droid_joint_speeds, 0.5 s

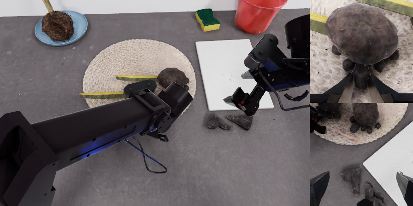R joints 3 95 80 -48 -24 -42, 395 -213 156, 36 44 -82, 77 -64 -1, 91. L joints -46 130 95 -37 -34 -57, 410 18 21, 57 20 -80, 30 -95 -2, 20. Camera 75 -4 602, 53 -1 -84, -3 -100 0

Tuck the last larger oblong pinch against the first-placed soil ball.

[0.00, 0.00, 0.00, 0.00, 0.00, 0.00, 0.00, -0.01, 0.01, 0.01, -0.01, 0.00, 0.00, 0.68]
